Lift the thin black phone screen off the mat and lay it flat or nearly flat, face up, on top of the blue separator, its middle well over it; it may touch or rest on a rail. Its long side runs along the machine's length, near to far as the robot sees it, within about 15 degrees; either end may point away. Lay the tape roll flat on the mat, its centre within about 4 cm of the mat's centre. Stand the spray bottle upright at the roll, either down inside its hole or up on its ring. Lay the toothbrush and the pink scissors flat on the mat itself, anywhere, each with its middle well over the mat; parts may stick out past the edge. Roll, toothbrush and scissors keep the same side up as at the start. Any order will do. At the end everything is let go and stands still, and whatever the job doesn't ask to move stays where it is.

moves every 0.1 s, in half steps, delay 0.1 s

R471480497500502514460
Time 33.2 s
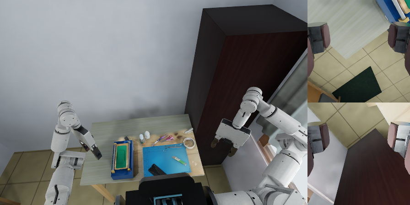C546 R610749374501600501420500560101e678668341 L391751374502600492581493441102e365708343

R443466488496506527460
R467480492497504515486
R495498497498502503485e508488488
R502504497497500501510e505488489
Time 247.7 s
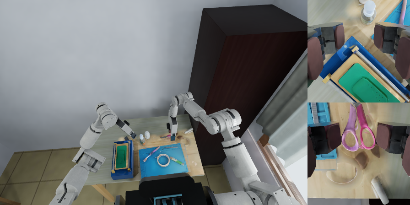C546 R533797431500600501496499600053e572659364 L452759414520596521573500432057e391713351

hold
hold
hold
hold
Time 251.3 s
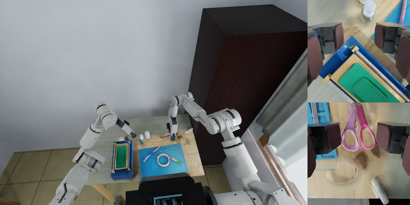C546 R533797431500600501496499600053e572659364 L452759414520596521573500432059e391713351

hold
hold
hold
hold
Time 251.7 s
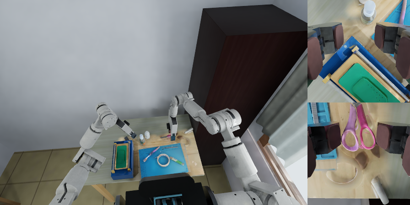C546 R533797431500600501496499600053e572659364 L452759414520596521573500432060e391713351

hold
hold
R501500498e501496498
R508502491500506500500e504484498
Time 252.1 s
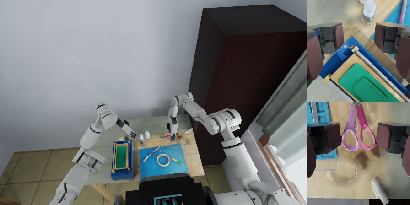C546 R533797430500600501496499600053e573658364 L452759414520596521573500432060e391713351

R517504482500514500500e507468493
R525504474500520500500e510454490
R532504464500522500500e513446485
R534502453500524500500e515440481
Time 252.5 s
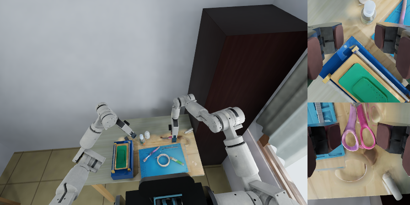C546 R537798426501600501507499600053e574652362 L452759414520596521573500432060e391713351

R535500442500528500500e517436478
R535500434498526499500e517438475
R533498430498524499500e515440474
R529498433500522500500e515444471
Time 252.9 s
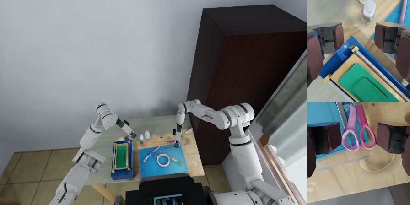C546 R544799414501600500527499596053e577639357 L452759414520596521573500432060e391713351

R526496438499518502500e515450474
R519496450499514502500e512464479
R512498472500508500500e506478487
R505498489e502490494
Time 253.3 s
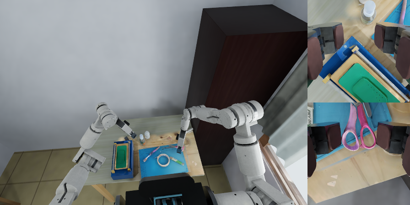C546 R549799402500600500539500592053e580631353 L452759414520596521573500432060e391713351

hold
hold
hold
hold
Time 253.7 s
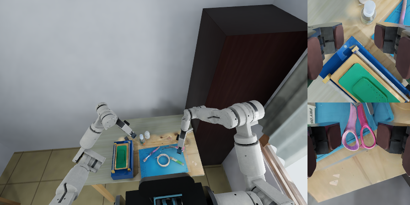C546 R549799402500600500539500592053e580630353 L452759414520596521573500432060e391713351

hold
hold
hold
hold
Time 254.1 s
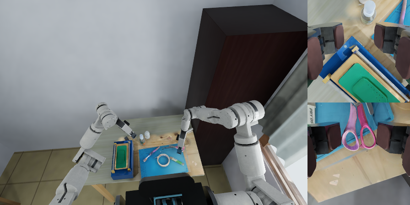C546 R549799402500600500539500592053e580630353 L452759414520596521573500432060e391713351

hold
hold
hold
hold
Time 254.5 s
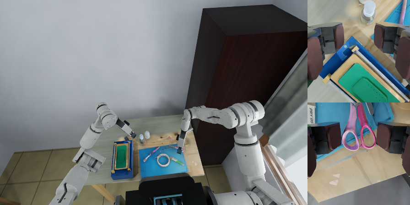C546 R549799402500600500539500592053e580630353 L452759414520596521573500432060e391713351

hold
hold
hold
hold
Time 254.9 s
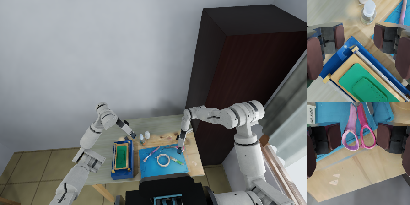C546 R549799402500600500539500592053e580630353 L452759414520596521573500432059e391713351

hold
hold
hold
hold
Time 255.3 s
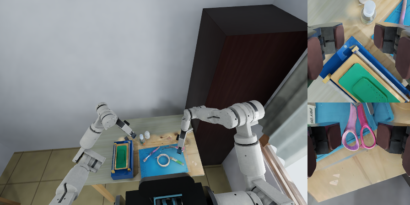C546 R549799402500600500539500592053e580630353 L452759414520596521573500432059e391713351

hold
hold
hold
R509520487e503502502
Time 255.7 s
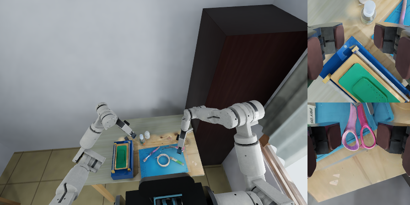C546 R549799402500600500539500592053e580630353 L452759414520596521573500432059e391713351

R521554461e509508508
R525558452e509510511
R512526475e505504506
R504506491
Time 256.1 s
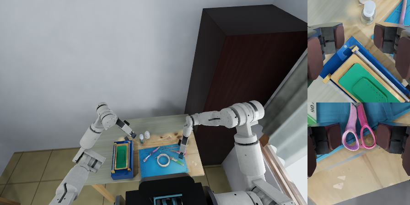C546 R552807395500600500540500592053e581631354 L452759414520596521573500432059e391713351

hold
hold
hold
hold
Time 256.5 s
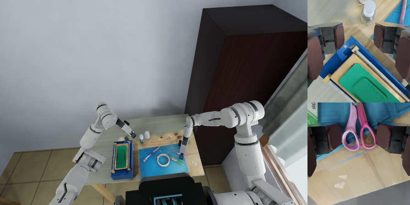C546 R552807394500600499540500592053e581631354 L452759414520596521573500432059e391713351

hold
hold
hold
hold
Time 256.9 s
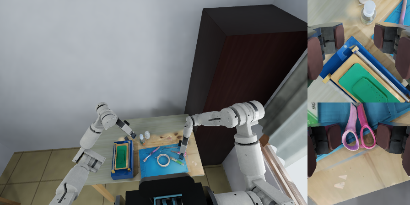C546 R552807394500600499540500592053e581631354 L452759414520596521573500432059e391713351

hold
hold
hold
hold
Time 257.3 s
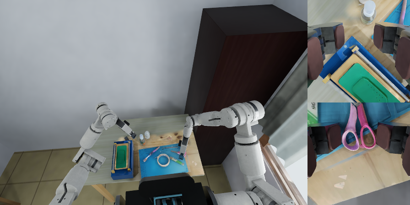C546 R552807394500600499540500592053e581631354 L452759414520596521573500432059e391713351

hold
hold
hold
hold
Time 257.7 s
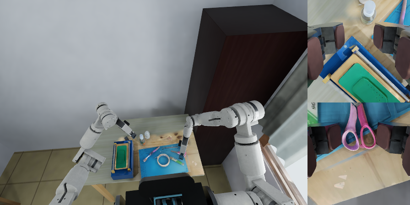C546 R552807394500600499540500592053e581631354 L452759414520596521573500432059e391713351

hold
hold
hold
hold
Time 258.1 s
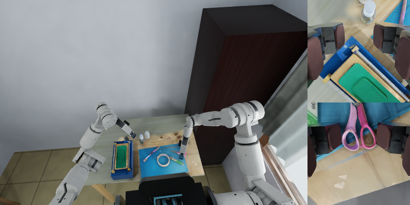C546 R552807394500600499540500592053e581631354 L452759414520596521573500432058e391713351

hold
hold
hold
hold
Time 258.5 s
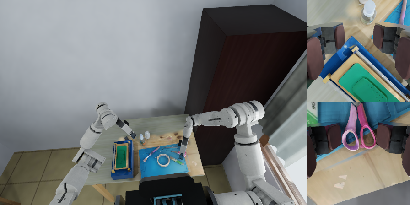C546 R552807394500600499540500592053e581631354 L452759414520596521573500432058e391713351

hold
hold
hold
hold
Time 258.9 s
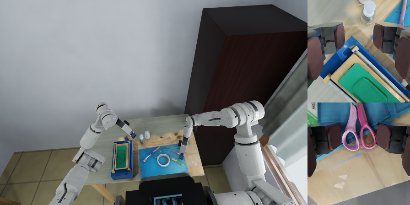C546 R552807394500600499540500592053e581631354 L452759414520596521573500432060e391713351

hold
hold
hold
hold
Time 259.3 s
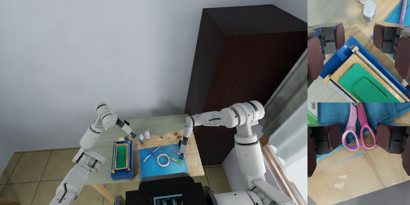C546 R552807394500600499540500592053e581631354 L452759414520596521573500432058e391713351

hold
hold
hold
hold
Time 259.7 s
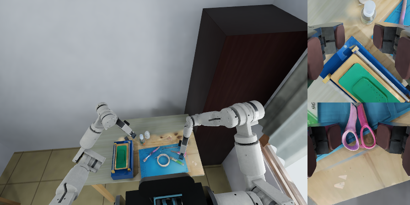C546 R552807394500600499540500592053e581631354 L452759414520596521573500432058e391713351

hold
hold
hold
hold
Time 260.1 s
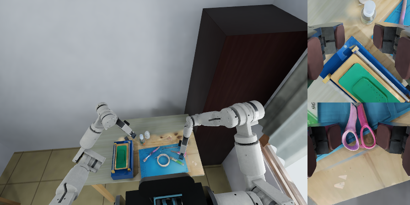C546 R552807394500600499540500592053e581631354 L452759414520596521573500432058e391713351

hold
hold
hold
hold
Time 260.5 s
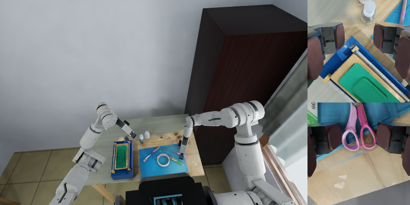C546 R552807394500600499540500592053e581631354 L452759414520596521573500432057e391713351

hold
hold
hold
hold
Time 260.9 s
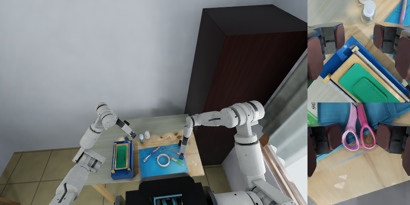C546 R552807394500600499540500592053e581631354 L452759414520596521573500432057e391713351

hold
hold
hold
hold
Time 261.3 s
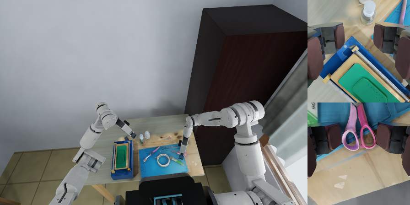C546 R552807394500600499540500592053e581631354 L452759414520596521573500432057e391713351

hold
hold
hold
hold
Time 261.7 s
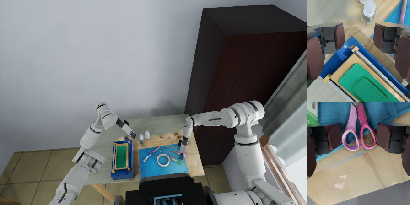C546 R552807394500600499540500592053e581631354 L452759414520596521573500432057e391713351

hold
hold
hold
hold
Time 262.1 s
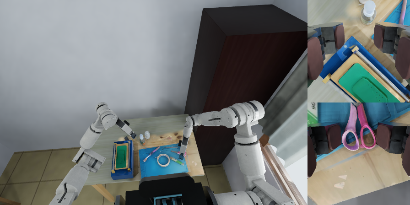C546 R552807394500600499540500592053e581631354 L452759414520596521573500432057e391713351

hold
hold
hold
hold
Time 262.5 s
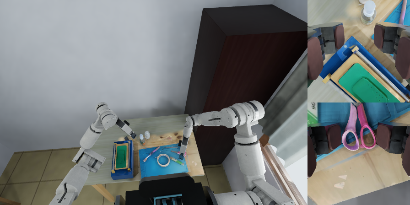C546 R552807394500600499540500592053e581631354 L452759414520596521573500432057e391713351

hold
hold
hold
R487500501500498500500e491502499
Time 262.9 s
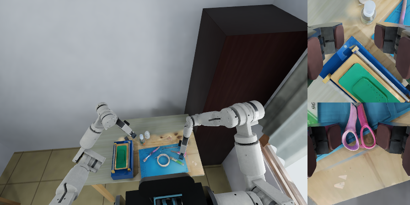C546 R552807394500600499540500592053e581632354 L452759414520596521573500432058e391713351

R468500505500492500500e479510498
R465500505500490500500e479512498
R480500501e488506499
R496500499
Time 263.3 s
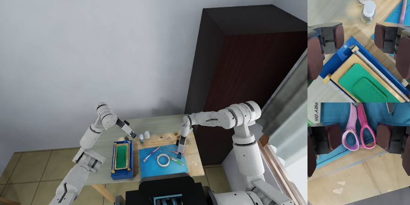C546 R548807396500600500536500593053e579633354 L452759414520596521573500432058e391713351

hold
hold
hold
hold
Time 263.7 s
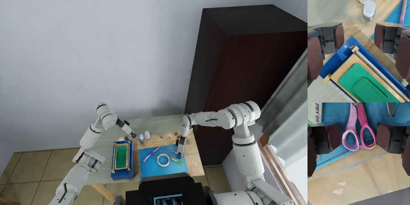C546 R547807396500600500536500593053e578633354 L452759414520596521573500432058e391713351

hold
hold
R500500500500500500520
R500500500500500500520
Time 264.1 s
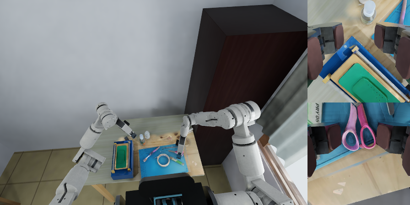C546 R547807396500600500536500593059e578633354 L452759414520596521573500432059e391713351

R500500500500500500505
R500500500500500500507
hold
hold
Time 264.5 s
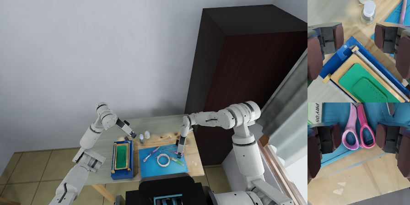C546 R547807396500600500536500593066e578633354 L452759414520596521573500432059e391713351

R500500500500500500505
hold
R500500500500500500505
R500500500500500500505
